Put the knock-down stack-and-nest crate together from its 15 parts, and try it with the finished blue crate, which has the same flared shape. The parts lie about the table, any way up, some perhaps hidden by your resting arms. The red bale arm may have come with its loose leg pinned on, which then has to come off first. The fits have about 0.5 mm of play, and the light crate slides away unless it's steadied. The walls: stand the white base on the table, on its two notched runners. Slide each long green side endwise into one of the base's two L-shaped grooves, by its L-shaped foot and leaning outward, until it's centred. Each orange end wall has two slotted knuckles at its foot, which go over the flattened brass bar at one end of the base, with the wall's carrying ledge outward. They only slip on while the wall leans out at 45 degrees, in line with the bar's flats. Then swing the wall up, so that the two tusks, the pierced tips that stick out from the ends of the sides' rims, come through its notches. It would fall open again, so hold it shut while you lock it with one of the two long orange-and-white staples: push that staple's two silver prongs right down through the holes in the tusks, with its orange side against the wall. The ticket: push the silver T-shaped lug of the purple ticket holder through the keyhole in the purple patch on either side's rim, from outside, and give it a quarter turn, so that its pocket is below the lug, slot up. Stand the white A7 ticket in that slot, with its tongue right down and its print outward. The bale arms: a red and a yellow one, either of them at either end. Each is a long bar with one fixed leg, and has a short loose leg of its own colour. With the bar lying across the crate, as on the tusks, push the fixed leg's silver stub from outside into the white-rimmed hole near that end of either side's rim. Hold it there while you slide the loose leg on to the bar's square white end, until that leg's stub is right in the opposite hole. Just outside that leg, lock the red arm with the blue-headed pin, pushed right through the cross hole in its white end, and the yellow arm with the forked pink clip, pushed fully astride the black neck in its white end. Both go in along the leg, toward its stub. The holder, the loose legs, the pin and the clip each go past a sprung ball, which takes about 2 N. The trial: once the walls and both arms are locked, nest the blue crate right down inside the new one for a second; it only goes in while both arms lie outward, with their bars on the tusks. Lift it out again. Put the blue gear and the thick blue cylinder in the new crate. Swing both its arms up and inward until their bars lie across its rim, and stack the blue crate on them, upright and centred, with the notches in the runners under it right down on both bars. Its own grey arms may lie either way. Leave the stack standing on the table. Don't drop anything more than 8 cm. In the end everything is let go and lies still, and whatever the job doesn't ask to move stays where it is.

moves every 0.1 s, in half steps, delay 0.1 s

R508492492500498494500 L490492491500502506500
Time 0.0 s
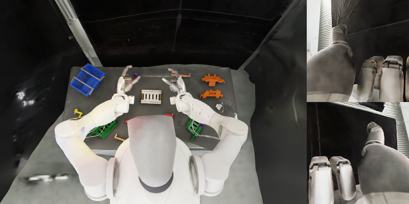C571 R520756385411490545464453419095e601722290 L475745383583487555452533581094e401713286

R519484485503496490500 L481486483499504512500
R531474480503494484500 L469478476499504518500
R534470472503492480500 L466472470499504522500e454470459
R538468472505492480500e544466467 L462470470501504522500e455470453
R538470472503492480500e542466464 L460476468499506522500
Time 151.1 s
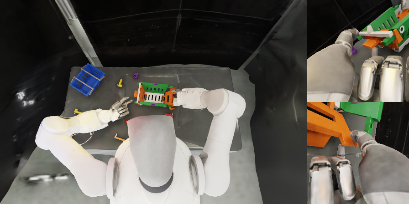C571 R538787371434565538433427509026e575673311 L462775351580480556528596495047e393692285

R533454488 L488512441459484486495
R550446499500500502506 L486516431453480483493
R566440510500500502506 L485518423447478481494
R575436517500502500509 L485518421445478481492
R579436521500502500507 L485516421447478483495
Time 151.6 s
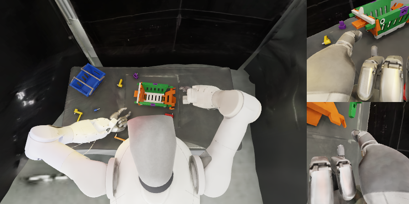C571 R554772371434565538433426509034e583661304 L459780331565501576548577458030e386689273

R565448520502500500510 L485516421447478481500
R549458515502500500507e528484474 L485516421445476481500
R532474508e521490481 L485518421445476481500e480500437
R520484505 L485518421447478481500
R512490503 L485518419447478481500
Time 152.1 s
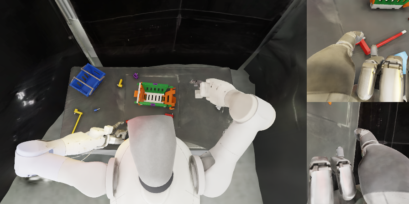C571 R566762374434564538433426509042e589655298 L455785308550533580570538440028e380688258

R510492503 L485516421445478481500
R504496502 L485516423447478481500
L487518423449478481500
L490516435455482485500
L491512449465484488500
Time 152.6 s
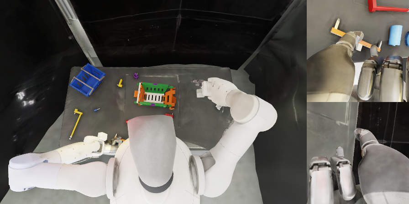C571 R567761375434564539433426509042e589655297 L451789289544559567584499446028e378687248

L494506466477490491500
L495504480486494495500
L497502488492496498500
L499502490494498498500
L498502496
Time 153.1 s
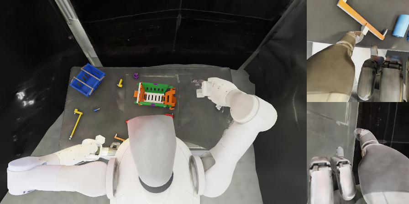C571 R567761375434564538433426509042e589655297 L450791281543568559587485454028e378687245

hold
hold
hold
L504504504
L506508508
L504508508
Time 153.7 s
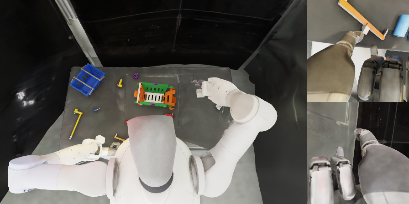C571 R567761375434564538433426509042e589655297 L450792282543568559587484454028e378687248

L504508508
L504508508
L504508506
L504506506500500498500
L504504506
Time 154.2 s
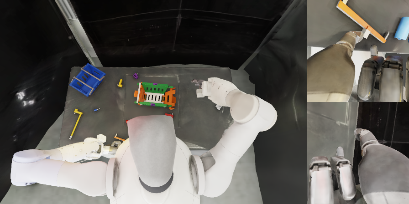C571 R567761375434564538433426509042e589655297 L451794284544568559587484454028e379688253

L502504506
L502504504
L502504504
L502504504
L504506504
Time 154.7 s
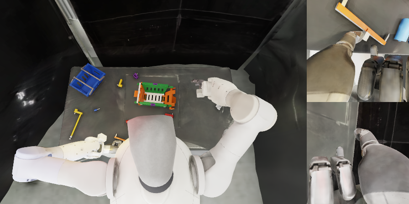C571 R567761375434564538433426509042e589655297 L452795285544568559587484454028e379689256

L504506506e500510500
L502504506e500510496
L500508500
L504506504
L504504504
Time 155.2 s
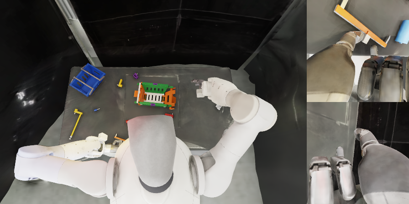C571 R567761375434564538433426509042e589655297 L453797286544568559587484454028e380691257

hold
hold
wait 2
L500504500500500500489
L500506500500500500489
L500506498500500500494
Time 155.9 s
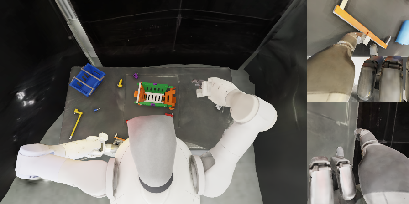C571 R567761375434564538433426509042e589655297 L453798286544568559587484454019e380691258

L498506498
L500504498500500500486
L500502498500500500486
L500500500500500500493
L500500500500500500493
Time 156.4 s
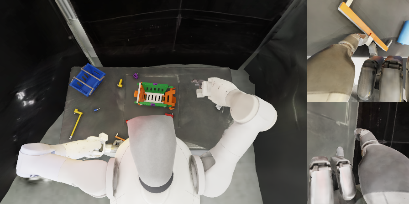C571 R567761375434564538433426509042e589655297 L453799286544568559587484454009e380691258

L500500500500500500493
L500488500
L500476500
L498474500
L498484500
L500482500
